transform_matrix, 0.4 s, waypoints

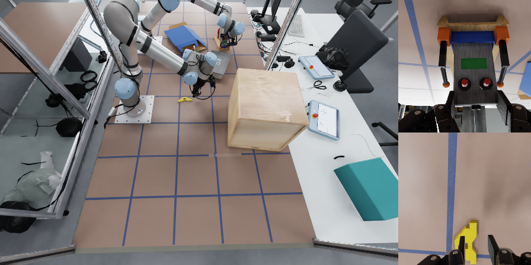R 420 -291 68, -34 -4 -94, 12 -99 -1, 32. L 701 317 122, -15 75 -65, -98 -20 0, 54. Camera 421 -1124 993, 3 49 -87, 100 -3 2
right matrix: 0.932 0.120 -0.343 0.420 0.115 -0.993 -0.036 -0.291 -0.345 -0.006 -0.939 0.068; gripper: 0.032
left matrix: 0.125 -0.980 -0.153 0.701 -0.637 -0.197 0.746 0.317 -0.761 0.004 -0.649 0.122; gripper: 0.054

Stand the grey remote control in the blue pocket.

right matrix: 0.932 0.120 -0.343 0.420 0.115 -0.993 -0.036 -0.291 -0.344 -0.006 -0.939 0.068
left matrix: 0.124 -0.980 -0.153 0.700 -0.636 -0.197 0.746 0.318 -0.761 0.005 -0.648 0.117; gripper: 0.013
